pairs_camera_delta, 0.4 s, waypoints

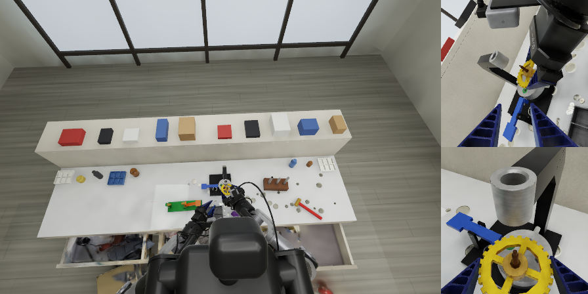R 39 253 1258, -50 -46 74, 83 -48 26, 76. L -41 310 1131, 55 -54 64, 43 84 33, 34. Camera 1317, 0 -49 -87

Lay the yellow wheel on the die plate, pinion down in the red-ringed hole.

R: position x=-8 y=-7 z=+5 rotation rx=-0.1 ry=-0.1 rz=-0.1 grip=-40 | L: position x=+0 y=+0 z=+0 rotation rx=+0.0 ry=-0.1 rz=+0.0 grip=+1
